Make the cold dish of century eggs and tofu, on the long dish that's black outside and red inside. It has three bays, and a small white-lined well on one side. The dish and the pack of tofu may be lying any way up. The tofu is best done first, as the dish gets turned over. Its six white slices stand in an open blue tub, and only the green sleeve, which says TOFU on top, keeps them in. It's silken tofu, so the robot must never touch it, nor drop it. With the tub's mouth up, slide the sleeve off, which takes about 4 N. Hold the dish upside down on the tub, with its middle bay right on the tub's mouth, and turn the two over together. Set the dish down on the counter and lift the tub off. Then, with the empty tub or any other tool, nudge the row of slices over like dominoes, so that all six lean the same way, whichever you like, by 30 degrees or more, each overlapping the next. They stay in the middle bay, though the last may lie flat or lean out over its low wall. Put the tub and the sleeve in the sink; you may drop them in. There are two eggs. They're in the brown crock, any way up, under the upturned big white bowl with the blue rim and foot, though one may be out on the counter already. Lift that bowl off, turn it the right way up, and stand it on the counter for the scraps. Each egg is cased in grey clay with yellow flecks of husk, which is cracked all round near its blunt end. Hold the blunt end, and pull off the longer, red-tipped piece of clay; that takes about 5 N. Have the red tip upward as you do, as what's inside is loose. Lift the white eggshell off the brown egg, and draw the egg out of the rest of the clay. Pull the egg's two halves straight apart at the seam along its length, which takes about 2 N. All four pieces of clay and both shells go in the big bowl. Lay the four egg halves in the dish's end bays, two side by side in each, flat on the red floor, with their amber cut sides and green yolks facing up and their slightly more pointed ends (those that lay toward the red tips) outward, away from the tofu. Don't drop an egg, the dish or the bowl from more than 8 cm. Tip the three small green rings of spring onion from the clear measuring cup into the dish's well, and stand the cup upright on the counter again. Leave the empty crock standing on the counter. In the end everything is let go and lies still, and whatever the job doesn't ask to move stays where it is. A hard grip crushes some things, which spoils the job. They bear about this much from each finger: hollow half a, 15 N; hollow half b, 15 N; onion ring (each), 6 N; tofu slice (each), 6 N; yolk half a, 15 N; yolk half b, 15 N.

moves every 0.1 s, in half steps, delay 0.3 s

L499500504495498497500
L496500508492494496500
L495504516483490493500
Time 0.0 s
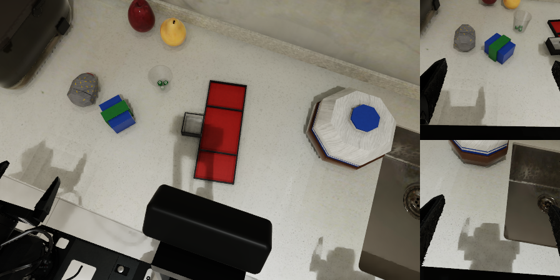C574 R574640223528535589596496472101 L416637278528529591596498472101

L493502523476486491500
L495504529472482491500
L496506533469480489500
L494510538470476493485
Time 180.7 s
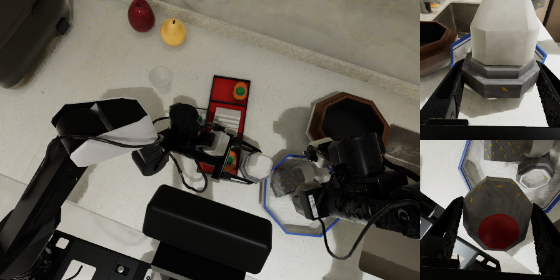C574 R548648265488598514597508525064 L524658281594502466466499406064

R505574477491506497490
R502580487493504498490
R503558491493502498490
R503558491493500498490
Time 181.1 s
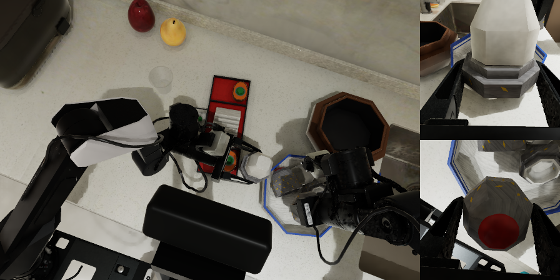C574 R549657261490599513598508519064 L524658281594502466466499406064

R501566497
R502570493
R503568489494500500490
R503546491
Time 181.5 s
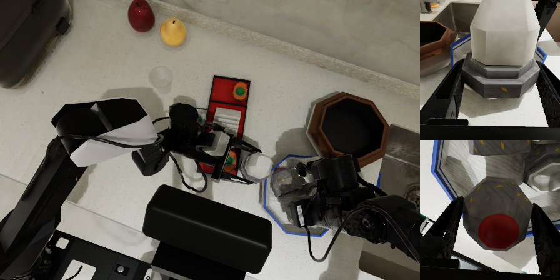C574 R549668261491599512598507518064 L524658281594502466466499406064

R504528492
R503510495497500499515
R503500497497500499515
R503476497497500499511
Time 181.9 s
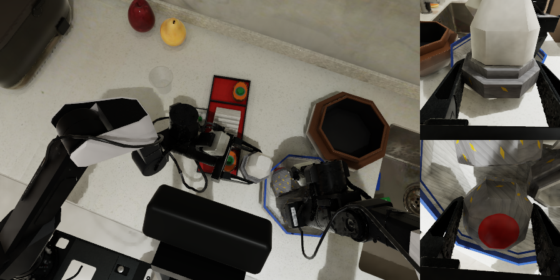C574 R549678260491599511598507517064 L524658281594502466466499406064

R501452497
R497422509504500501500
R492404513507498502500
R472404530515492506500
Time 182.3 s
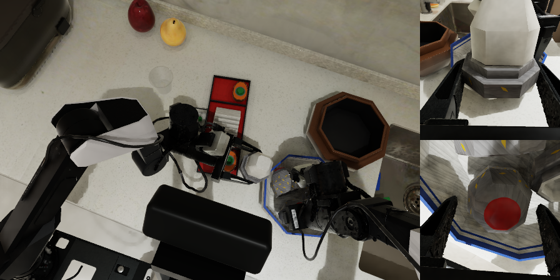C574 R549676259491599508598507517077 L524658281594502466466499406064

R455410542520486508500
R432424556524480509492
R420432563527476510492
R416440564527476510495
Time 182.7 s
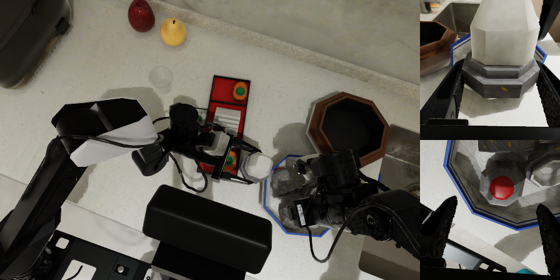C574 R546660262489599512597508521077 L524658281594502466466499406064

R421448560524476509500
R439466544516482505500
R455480530509488503500
R477496512503492501500
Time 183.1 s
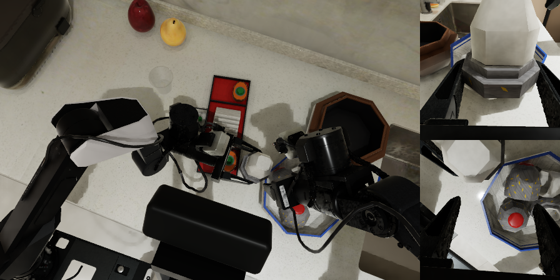C574 R532645275480594528593509536070 L524658281594502466466499406064

R491504505
R497506499
R498506501
R498506501
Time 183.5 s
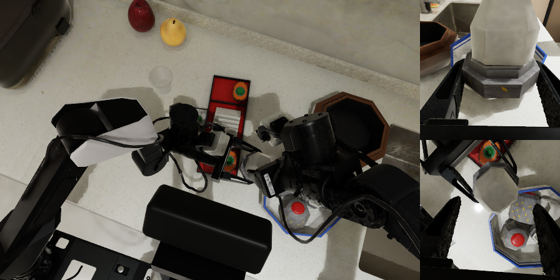C574 R526641280475591534590509542070 L524658281594502466466499406064

R498504501
hold
hold
hold
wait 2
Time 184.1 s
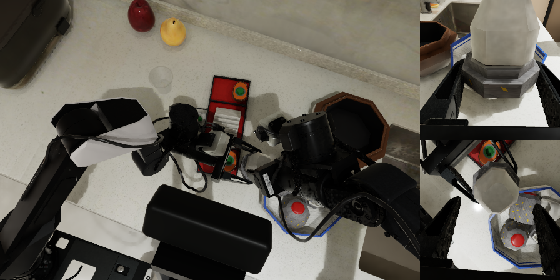C574 R525641280476591533590509543070 L524658281594502466466499406064

R498506501
R497512503
R494526508
R492538509
R492544507
R494542506
R497530505
R499518503
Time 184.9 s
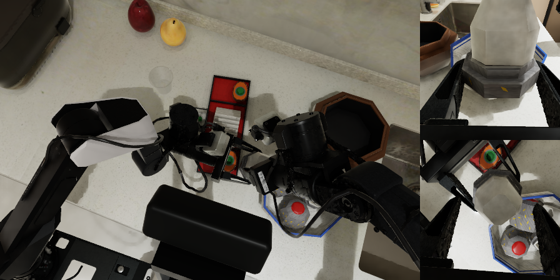C574 R523645282475591534590509544070 L524658281594502466466499406064

R503510501499502498472
R503506501499502498472
R502504499500500500484
R501504497498500501491
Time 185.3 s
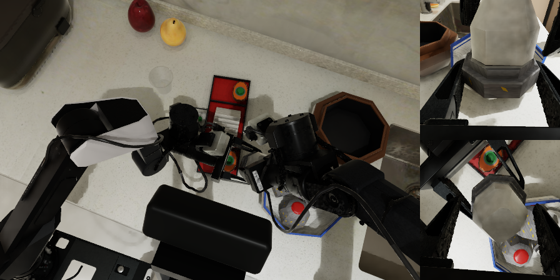C574 R522649283475591533590509544064 L524658281594502466466499406064

R501504497498500501491
R502502499500500500491
hold
R501502497
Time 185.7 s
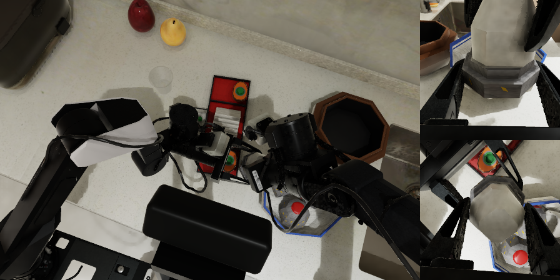C574 R522650283476591533590508544051 L524658281594502466466498406064

R502500499
R502496499
R502486499
R504476499
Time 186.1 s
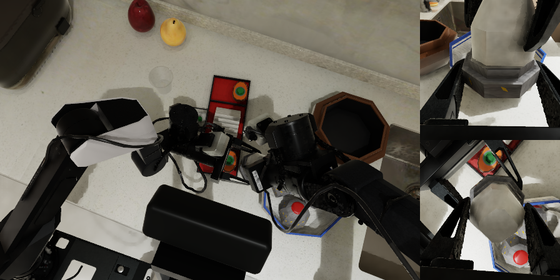C574 R522650283476591533590508544051 L524659281594503466466498406064

R504462499
R504452501
R503448501
R501450502
R499460503
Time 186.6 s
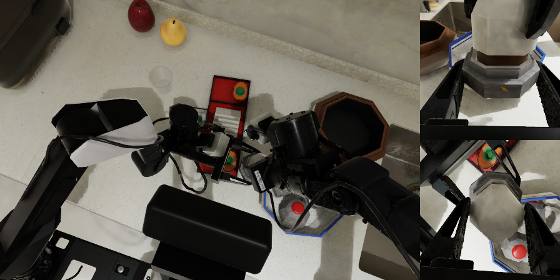C574 R524647282476592531589508544051 L524658280594502466466498406064

R497468503
R497480503
R497488503
R496492501
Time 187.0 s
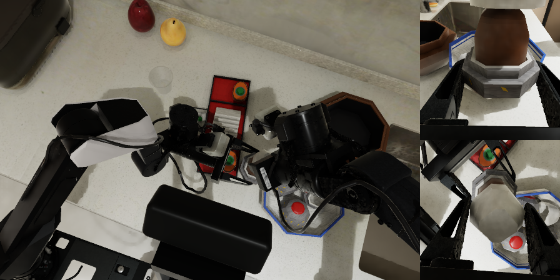C574 R524640282476592531589508544051 L524658280594502466466498406064

R496492501
R496492501
R498492501
R498492501
R498494501
hold
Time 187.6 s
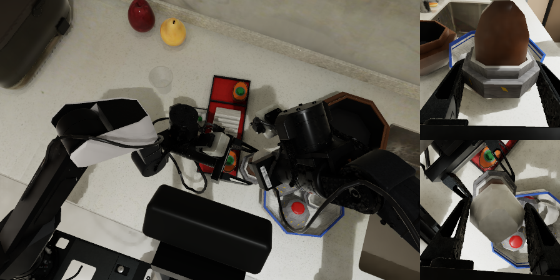C574 R524639282476592532589508544051 L524658280594502466466498406064

hold
hold
hold
R510498499496506501490
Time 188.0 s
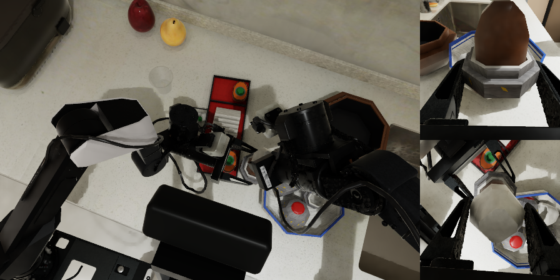C574 R524638282476591532589508544051 L524658280594502466466498406064

R520494496495512504490
R538490494491520505490
R554488490488528508490
R560490490486534509490
R563492492484536509490
R560498490484536509490
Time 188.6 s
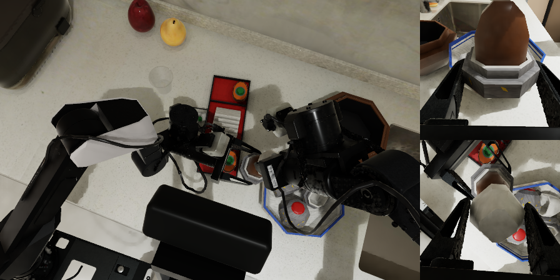C574 R528637281476592530593513535051 L524658280594502466466498406064

R559502493484538509490
R554506492484538509490
R552512493484536508490
R549518494482536508490
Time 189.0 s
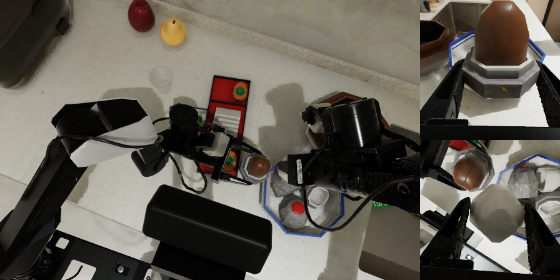C574 R538636279476594525597523509051 L524658280594502466466498406064

R545522496482536510490
R541528497482536508490
R540534495482536508490
R536542494480536509490
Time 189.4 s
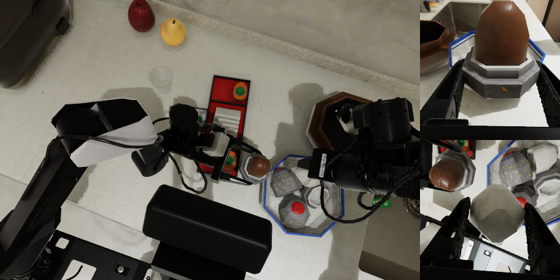C574 R547637277475594521594529482051 L524658280594502466466498406064

R534546495480536509490
R529550499480534511490
R527554499480534511490
R523560501480536509490
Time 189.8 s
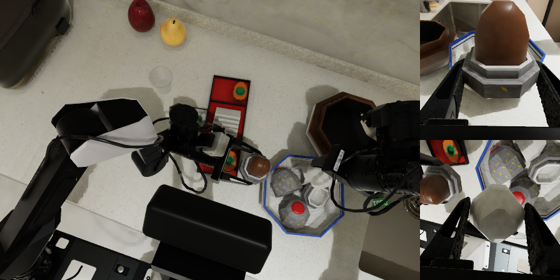C574 R553642277473595517584532456051 L524658280594502466466498406064

R520564502480536509490
R515572499482528508490 L507498502
R512578498485520507490 L512498504500498500490
R507578496489512504490 L536492513500490494490
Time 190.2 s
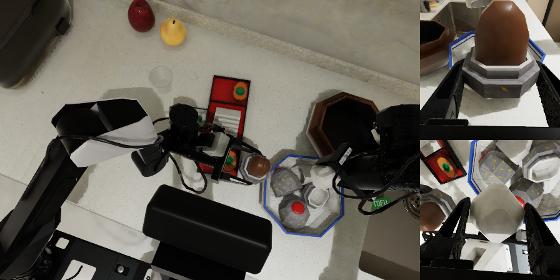C574 R557651277469594514567532433051 L524658280594502466466498406064

R504574494492506503490 L558488523499484492490
R503552495 L546490512501490491490
R502536493 L547490509499492492490
R503526497 L559484520499486490490
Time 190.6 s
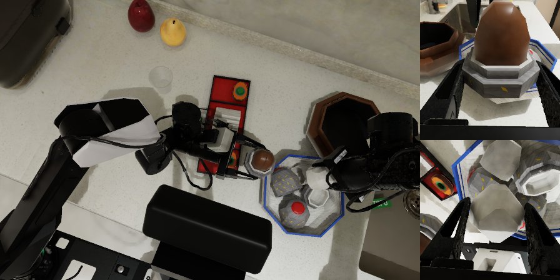C574 R559663278467594512558530424051 L529658284596501472472499404064

R503522497 L561484518501486489490
R503518495497500499514 L545488508499492492490
R503512495497500499509 L534492506498494494490
R501494496498500501505 L520494502
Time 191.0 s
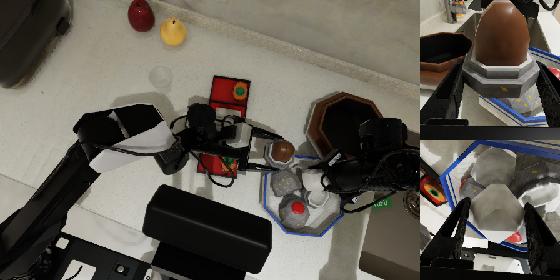C574 R559668278467594511557529423051 L539656289598496481481500402064

R501478497 L509498497
R504452501496506501500 L503498495
R509432509499510503500
R513432519496518506500
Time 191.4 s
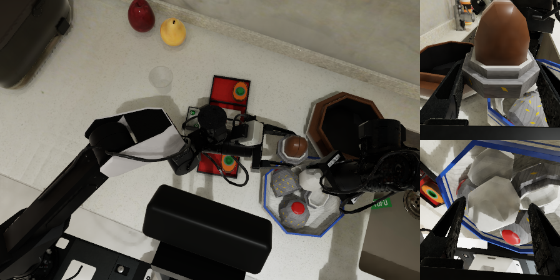C574 R559669277467594510557528423060 L544655290599493485485500401064

R515442525492528509500
R511454528489532510500
R505464528485534511500
R494470527483534512500
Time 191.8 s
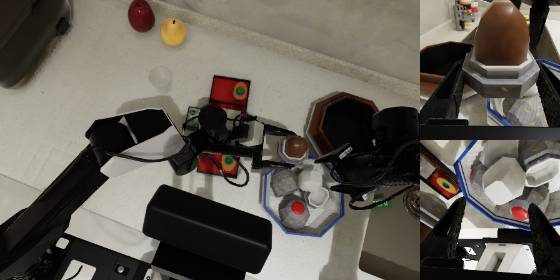C574 R560657279465593509548526417060 L545655290599493485485500401064

R487470525482534510500
R477470525482532510500
R464468525483530512500
R453470522481530513500
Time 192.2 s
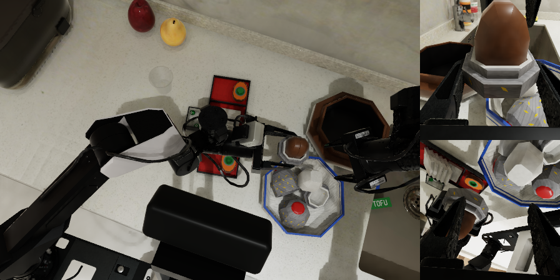C574 R560648284460591509523520405060 L545654290599492485485500401064

R448474522480528511500
R465488514487514506500
R464502512491508505500
R461508511489514506500
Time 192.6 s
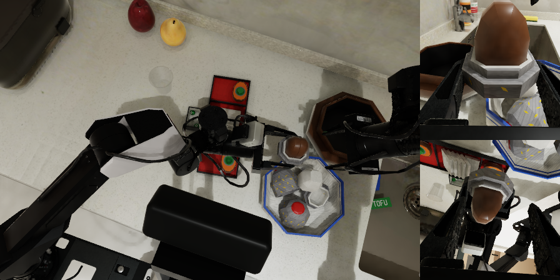C574 R553640288456589508498508400060 L545654290599492485485500401064

R465508510491510505500
R475516506
R482524504
R484524501
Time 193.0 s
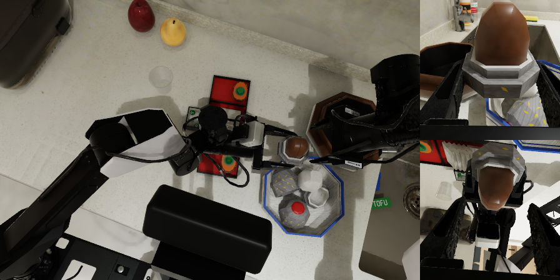C574 R546638290453588507487501401060 L545654290599492485485500401064

R487520498
R489518499
R491518499
R491516499
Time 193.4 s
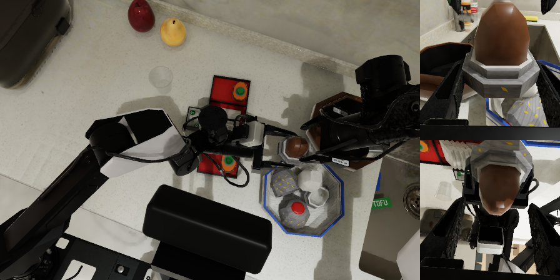C574 R543641291452588507486500401060 L545654290599492485485500401064

R494514500
R496510499
R497506499
R499504498
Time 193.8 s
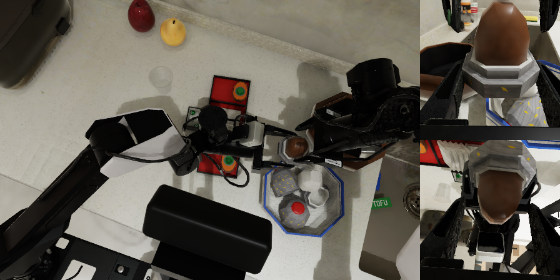C574 R541644291452588506487500401060 L545654290599492485485500401064

hold
hold
hold
R500506500
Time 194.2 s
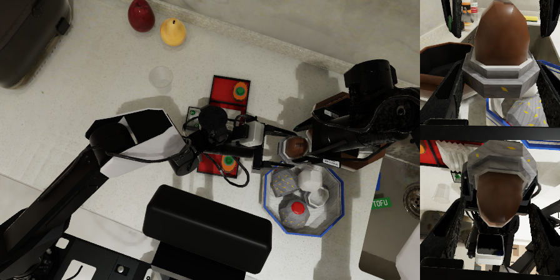C574 R541645291452588506487500401060 L545654290599492485485500401064

R498508501497502499500
R498510501
R496514501499500496500
R496512501
R496508499
R497504499498500501495
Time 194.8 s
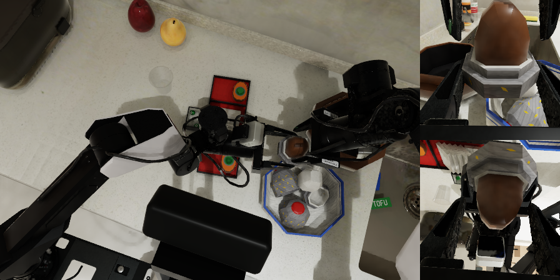C574 R541646291453588506486499401060 L545654290599492485485500401064

R497504499498500501495
R498504501498500501494
R498504501500500500494
R500504500500500500494
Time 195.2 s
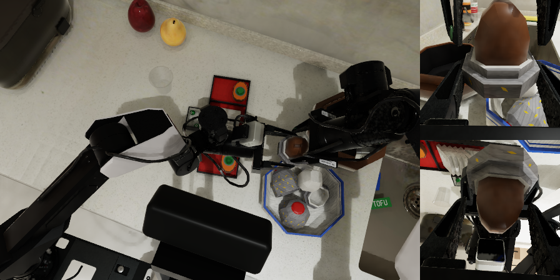C574 R540646291454589506486500401057 L545654290599492485485500401064

R500500500500500500494
R500500500500500500494
R500498500500500500494
R500500500500500500494
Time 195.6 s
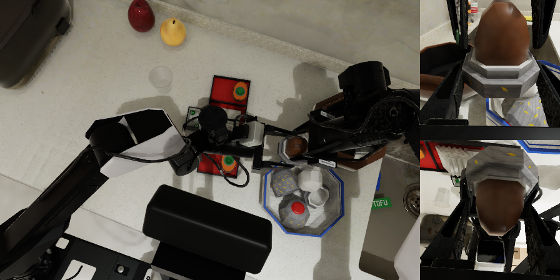C574 R540647291454589506486499401049 L545654290599492485485500401064

R500500500500500500494
R500500500500500500494
R500500500500500500495
R500500500500500500495
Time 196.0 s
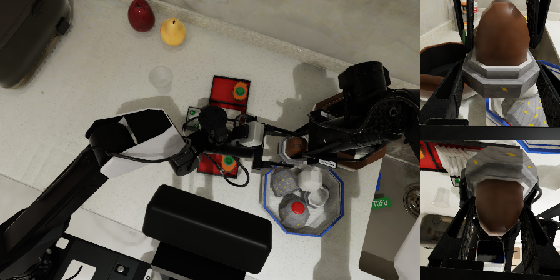C574 R540647291454589506486499401041 L545654290599492485485500401064

R500500500500500500495
R500500500500500500507
hold
hold
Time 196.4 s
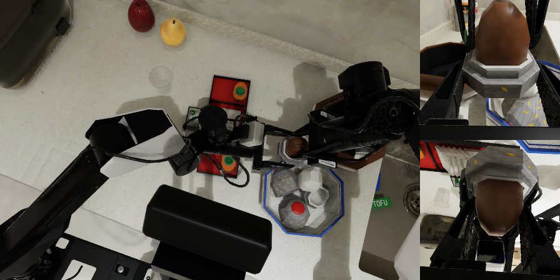C574 R540647291454589506486499401040 L545654290599492485485500401064

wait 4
R500498500
R500490500
R500484500
R501476502
R499472503 L500506500
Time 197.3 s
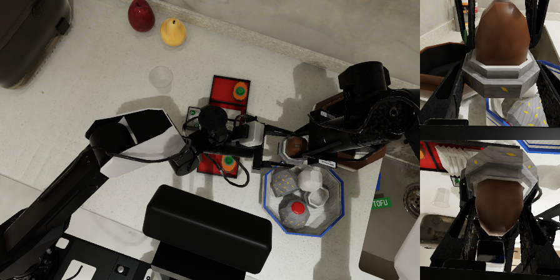C574 R540647291454589506486499401040 L545654290599492485485500401064

R499470504 L500506500
R499472503 L500506500
R499480503 L500504500
R499486503
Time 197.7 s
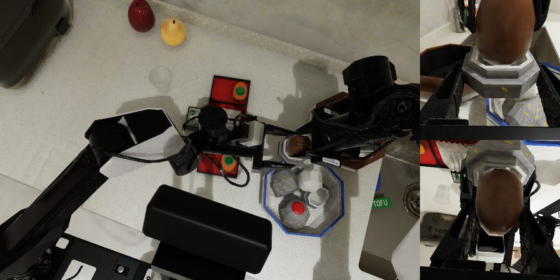C574 R540642291454589505486499401040 L545653290599492485485500401064

R501494502
hold
hold
hold
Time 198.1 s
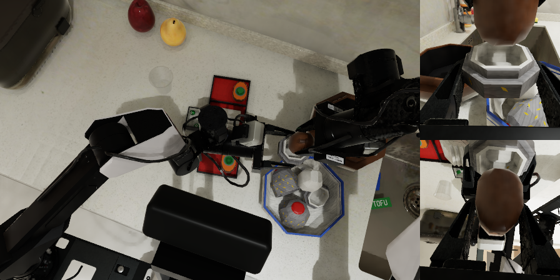C574 R540639291454589506486499401040 L545653290599492485485500401064

hold
R505494509505500503500 L504502494502500506490
R511490515510500505500 L510504486506500511490
R523482530521498512500 L520502472509502520490
R535476543528498516500 L529494461511504528490
R546470548534502518500 L534490455513504532490
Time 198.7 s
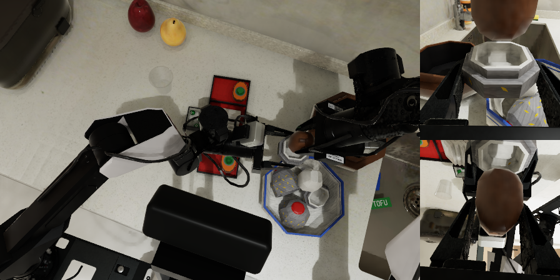C574 R540638292453588507486500401040 L545655289599495485485500401064

R548466549534502520500 L537486452515506533490
R552464548535500518500 L536490450513506534490
R551466551535500518500 L536490450513506534490
R549470551534502518500 L536492450513506534490
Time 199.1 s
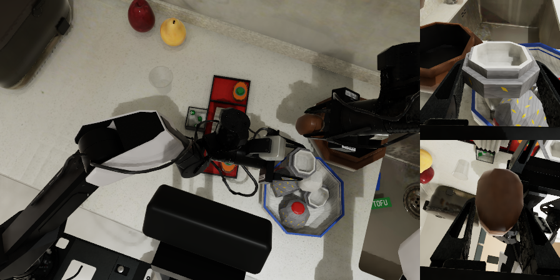C574 R545634300442579521488517402040 L550658282597518484483505402064

R546476548531502517500 L538492449513504534490
R534488533520500510500 L539494451515504533490
R524494521512500504500 L539500447513506534490
R512498511505500503500 L534512455511506528490
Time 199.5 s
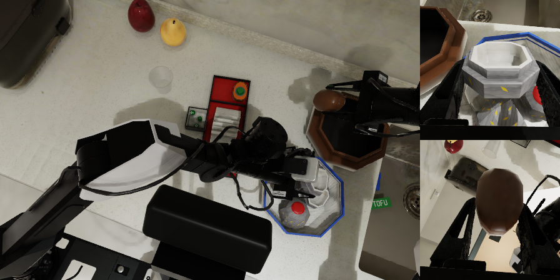C574 R553626309431562538485538409040 L556659274588545485479508403064

R508502504 L528522463509506520490
R504502501 L516544480504504511490
R504498501 L509558491
R504498501 L501556497
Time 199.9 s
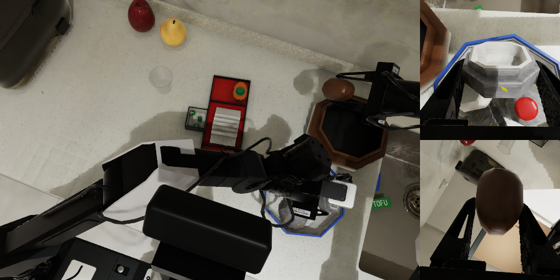C574 R556625313429557542483544412040 L562660265575564487474512404064

R504498501 L500544500
L499524503503500501515
L501510502502500499515
L503490501501500497511
